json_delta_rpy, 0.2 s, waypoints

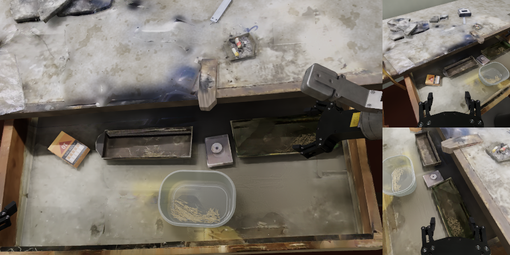R 439 -82 109, 20 65 -73, 95 -30 -1, 70. L 261 425 259, 75 -32 -57, -39 -92 0, 70. Camera 145 1 845, 37 17 -91, 6 -99 -16

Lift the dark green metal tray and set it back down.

{"right": {"position": {"x": -7.2, "y": 36.7, "z": -18.9}, "rotation": {"roll": -5.6, "pitch": -1.0, "yaw": 8.5}}}
